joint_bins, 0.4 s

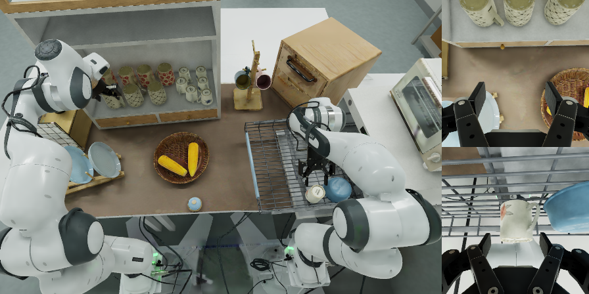R joints -15 -13 11 -134 0 70 -4, 225 -386 175, -78 0 -63, 0 -100 1, 76. L joints -11 -15 14 -109 1 114 2, 556 432 365, 34 1 -94, 4 -100 1, 71. Camera -89 18 1090, 49 -2 -87, -5 -100 0

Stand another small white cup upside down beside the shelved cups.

128 122 128 116 129 134 127 221 128 128 128 128 128 128 128 202
